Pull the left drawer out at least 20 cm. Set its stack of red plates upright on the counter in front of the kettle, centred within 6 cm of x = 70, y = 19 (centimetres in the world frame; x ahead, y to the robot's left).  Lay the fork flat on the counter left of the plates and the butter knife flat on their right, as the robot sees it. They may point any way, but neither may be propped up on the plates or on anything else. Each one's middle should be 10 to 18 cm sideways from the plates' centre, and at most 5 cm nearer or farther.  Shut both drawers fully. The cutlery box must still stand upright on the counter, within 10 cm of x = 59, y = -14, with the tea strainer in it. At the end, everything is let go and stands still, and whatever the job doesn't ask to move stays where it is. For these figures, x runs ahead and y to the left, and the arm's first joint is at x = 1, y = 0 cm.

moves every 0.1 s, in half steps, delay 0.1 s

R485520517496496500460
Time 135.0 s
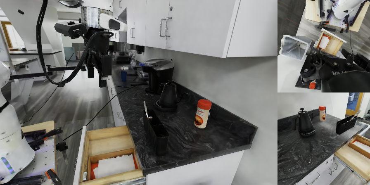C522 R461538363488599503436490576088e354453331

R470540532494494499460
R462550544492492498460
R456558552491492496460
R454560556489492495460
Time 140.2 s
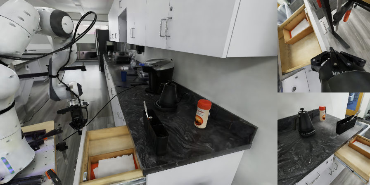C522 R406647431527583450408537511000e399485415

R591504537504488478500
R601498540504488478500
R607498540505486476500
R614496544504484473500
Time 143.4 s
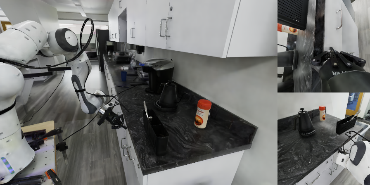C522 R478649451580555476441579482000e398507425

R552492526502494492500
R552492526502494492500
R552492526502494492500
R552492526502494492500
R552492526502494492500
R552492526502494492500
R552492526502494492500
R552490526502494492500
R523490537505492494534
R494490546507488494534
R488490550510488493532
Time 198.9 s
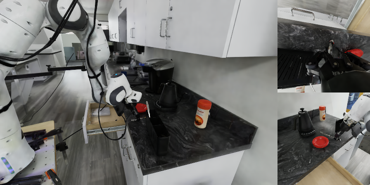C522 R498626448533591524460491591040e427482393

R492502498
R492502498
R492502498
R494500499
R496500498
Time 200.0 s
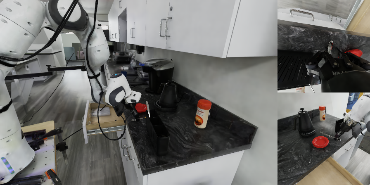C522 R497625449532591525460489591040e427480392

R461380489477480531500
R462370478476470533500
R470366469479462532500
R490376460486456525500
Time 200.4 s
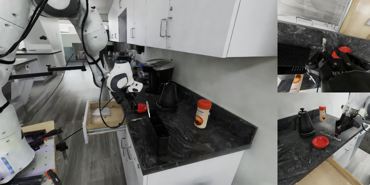C522 R492613451519596521457489589040e426471380

R503386460493450521500
R521402459499446513500
R532412460503444508500
R541424459507444503500
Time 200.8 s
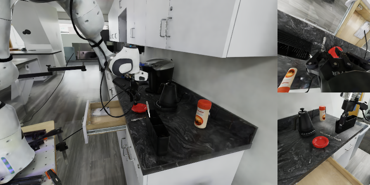C522 R492594445503598520437486577040e422463367

R546432462511444501500
R550440464512444499500
R551446466513446495500
R549454470514446493500
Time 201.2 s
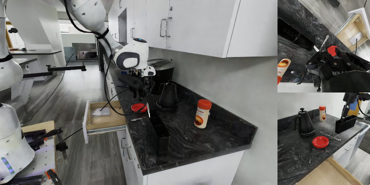C522 R498586440498597526419483557040e422461360

R547462473514446493500
R546472477515446491500
R548478482517446492500
R546488486518444490500
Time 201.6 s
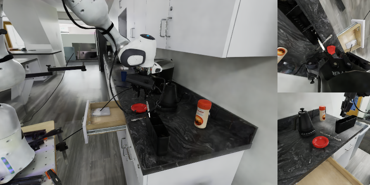C522 R505581435496595531407485534040e423462356

R544492490518444490500
R540500494516446490500
R535504496514448489500
R527502499510460492500
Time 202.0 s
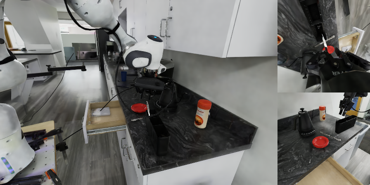C522 R509582433493593536401490508040e427464352

R522504499510464493500
R521504497508464493500
R522506495506462492500
R523508493507462490500
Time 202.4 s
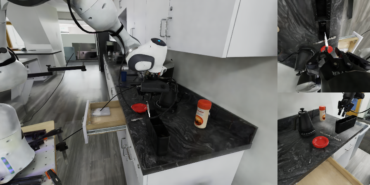C522 R511583434491591540401495491040e430467349

R525510494507462490500
R521506492505470494500
R520502494502480496500
R517496492501488498500
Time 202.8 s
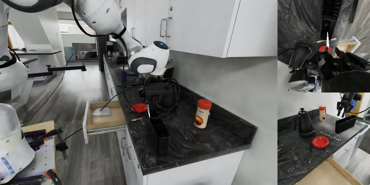C522 R512585434490591541403500476040e433469348

R514494493500492500500
R515492491500492500500
R515492491498492499500
R513494491
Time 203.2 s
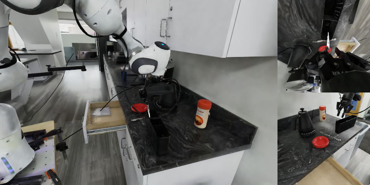C522 R512586434489591541403500474040e434470347

R509498495
hold
hold
hold
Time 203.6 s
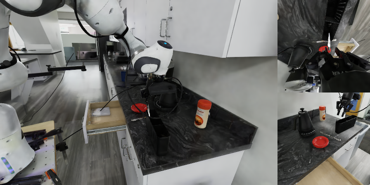C522 R514585433488591540404500472040e435471347

hold
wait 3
R497518507
R494538517
R492556527
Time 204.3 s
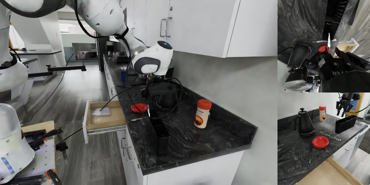C522 R514585433488591540404500471040e435472347

R493568534500500500500
R499564530
R505556527
R512536517500506496500
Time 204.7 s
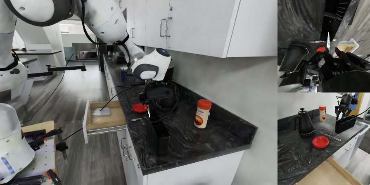C522 R511592436485590540405499468040e438475348

R516522509500506496500
R517512506498506495500
R516508503498506495500
R514506502498506495500
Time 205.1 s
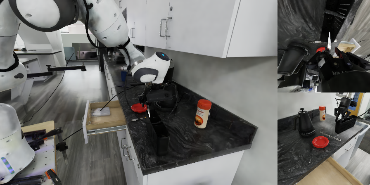C522 R511596438485590541405499468040e441477348

R514508504497506497500
R510508502497506497460
R505504503498504499460
R502502501498504499462
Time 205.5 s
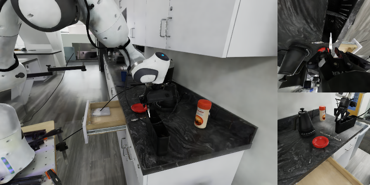C522 R512597439487590541405500470033e441477349

R501500498500502500472
R501500498500502500481
R499500497500500500488
R499500497500500500488
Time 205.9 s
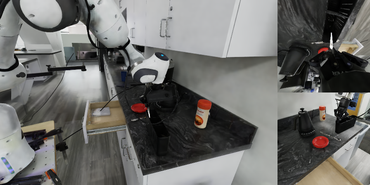C522 R512597439488591541404500471012e441477350

R499500497500500500488
R497478501
R497456507
R494426513
R486400520
R478376523
R471360524
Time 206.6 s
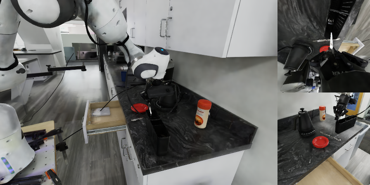C522 R514590441490591541404502472012e438474351

R471364520
R471372515499498506490
R472414507499498506490
R476450500499498506490
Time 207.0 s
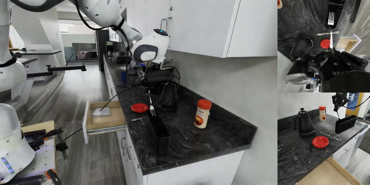C522 R513571446491591540404503472012e431468352

R478478496501498507490
R480490495503498508490
R479492497503498508490
R479492497503498508490
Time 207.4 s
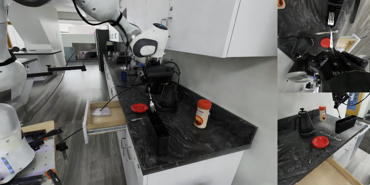C522 R513568446491591540404503472012e429466353

R483492499502498505490
R487492499
R492496498
R495498497
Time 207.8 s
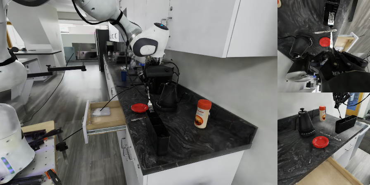C522 R511567446488591541404500472012e429466352

R497500497
R497500497
R497500497
hold
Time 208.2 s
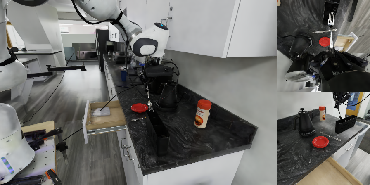C522 R510567446488590541404500471012e429466352

hold
hold
hold
hold
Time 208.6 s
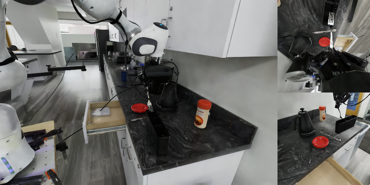C522 R510567445488591540404500471012e428465352

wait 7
R493502506491490496490
R484504510482482492490
R475504517471470487490
R468502521465464484490
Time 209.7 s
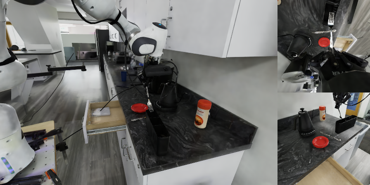C522 R508567446488592537406501466012e428465353

R469498525462462482490
R473498525461464480490
R477500527462464478490
R478502529462464478490
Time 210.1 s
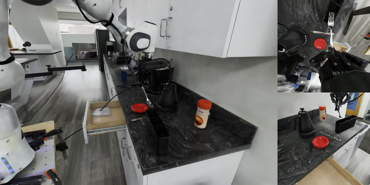C522 R502568451491598519416503446012e426464360

R477506536464464477490
R478508543467464476490
R478510552471464473490
R479514556472462474490
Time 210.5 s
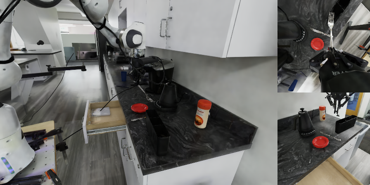C522 R495569457500600503430502428012e424464367

R480520563475462473490
R481524570478460472490
R482532578481460474490
R481540584483458475490
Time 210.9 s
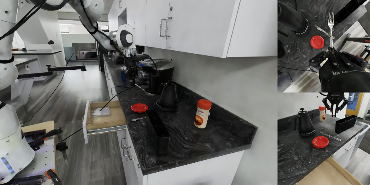C522 R490571464513599494446502416012e422465372

R484546587488458474490
R486552593491456476490
R496542575497468483490
R498548576499468484490
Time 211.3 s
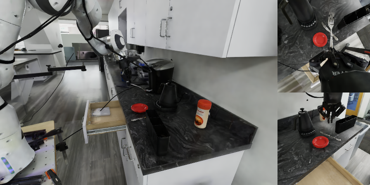C522 R483576475528596490470499405012e421467380

R500552581499462482490
R504546572500468487490
R495556577501464487490
R495562583501460487490
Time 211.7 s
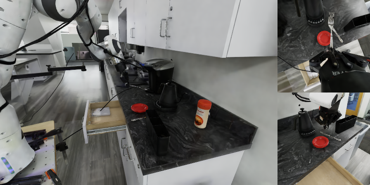C522 R480581483536593494486499401012e422470384

R500556572503466488490
R494566574502464490490
R495574577502460490490
R499566570504464491490
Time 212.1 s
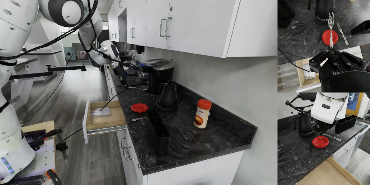C522 R478587490540592500502499400012e424473387

R497578569503462493490
R497586569503460493490
R498578561505464494490
R497590558504462495490
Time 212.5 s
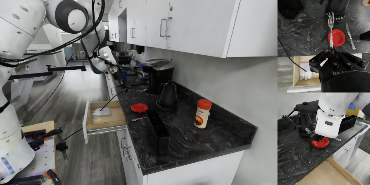C522 R476597497543590509523499403012e426479391

R497598554504460495490
R499592550504462495490
R498594547503468497490
R499588546503472497490
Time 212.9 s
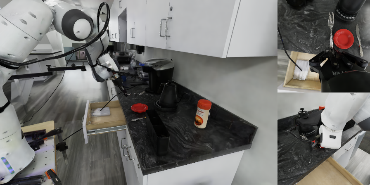C522 R475607500542589517540499408012e430485394

R498580543505476498490
R499572541505480498490
R498558537505484498490
R498550532503488497490
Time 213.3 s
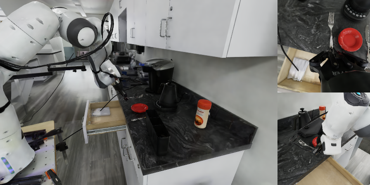C522 R475616502540589522549499413012e432491397

R499544530503492497490
R498542528503494497490
R498542528504496500490
R497544525
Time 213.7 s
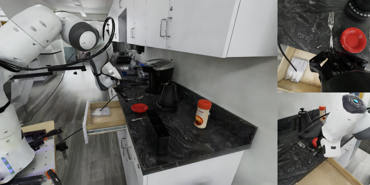C522 R475620503540589522552498414012e433494398

R497544525
R498542523
R497536525
R497530525
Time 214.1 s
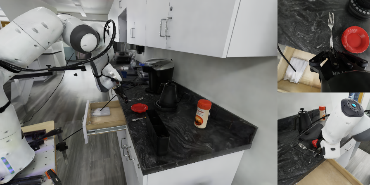C522 R475622503539589523552499415012e433495398

R497526525505498498522
R496524522505498498522
R496524522505498498522
R496524518504500500513
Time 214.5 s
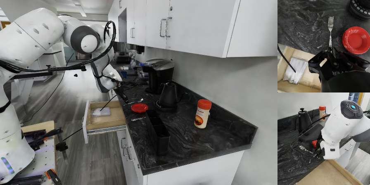C522 R476623504539589523553499415020e434496399

R496518514
R498510508
hold
R503496499
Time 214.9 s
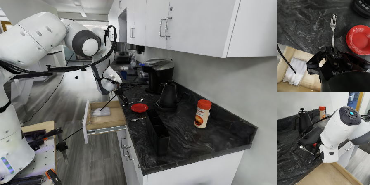C522 R475627506539588525553500415034e434500401

R502494496
R500496496
R498496495
R498496495
R498496495
R498496495
R498496495
R498496495
R498496495
R498496495
R498496495
R498498495
R498498495
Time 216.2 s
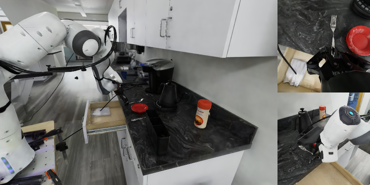C522 R475626507540588525553501415034e434500401

R498500495
hold
hold
hold
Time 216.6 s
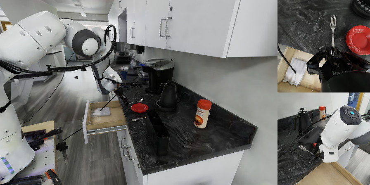C522 R475626506540588525553500415034e434499401

hold
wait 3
R492462498
R485426495
R455430484497500503500
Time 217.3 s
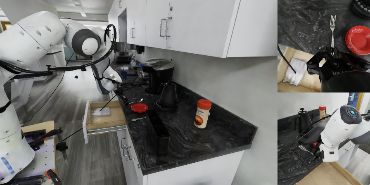C522 R475626506540588525553500415034e434499401

R427446471493500506500
R407474457490500508500
R424492460490500507500
R426504459490502507466
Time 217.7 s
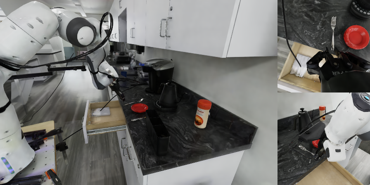C522 R466617504538589525554501416034e430490398

R424508460490504507466
R413510460490504507469
R427504471491504505478
R425502472492502503488
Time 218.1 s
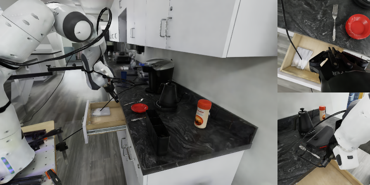C522 R455619498534591523553501416008e428486397

R423500471490502502500
R414504467489502504500
R431500473490502502500
R429500472490504502500
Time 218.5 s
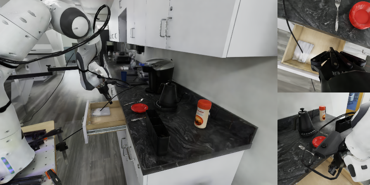C522 R444621494531593520554500416000e425483397

R427500471490504502500
R416502468490504502500
R432500475493502501500
R428500475493502501500
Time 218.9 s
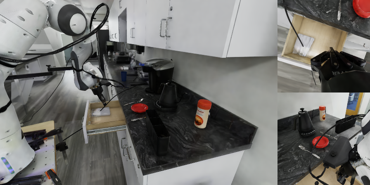C522 R433623489528594517553500415000e422480398

R426500475492502503500
R417502470490502502500
R433498478491502500500
R430498479491502500500
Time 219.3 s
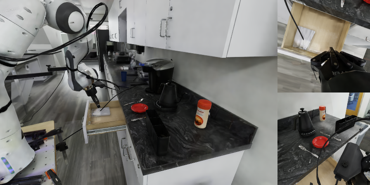C522 R421625484525596515553499415000e419479398

R426498479493502501500
R417500475492500503500
R432498480493500501500
R430498479493500501500
